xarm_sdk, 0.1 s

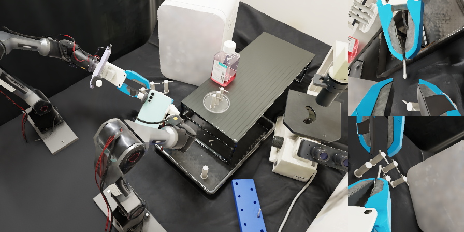R 334 -41 133, 43 81 -39, 70 -3 71, 2. L 319 23 149, 46 -76 -46, -67 4 -74, 30. Camera -108 -562 904, 44 44 -79, 71 -71 0
right.set_servo_cartesian([333.7, -41.5, 133.4, 118.7, -36.0, 134.4])
right.set_gripper_position(12)
left.set_servo_cartesian([318.7, 23.2, 148.7, -121.9, -29.3, -131.9])
left.set_gripper_position(180)

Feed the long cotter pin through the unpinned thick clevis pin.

right.set_servo_cartesian([332.1, -37.8, 132.0, 118.6, -37.3, 134.9])
right.set_gripper_position(0)
left.set_servo_cartesian([318.6, 23.2, 148.7, -122.0, -29.3, -131.8])
left.set_gripper_position(186)
